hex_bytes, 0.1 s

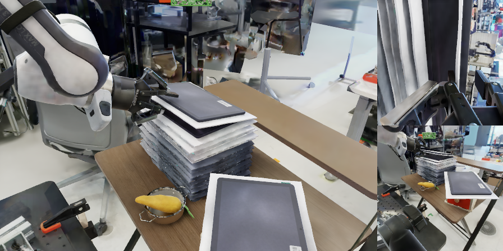R -45 352 707, 81 38 45, 31 -93 21, 32. Camera 572, 0 51 86, 100 0 0

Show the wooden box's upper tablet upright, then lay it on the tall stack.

7F47C07A68248007FDA3C
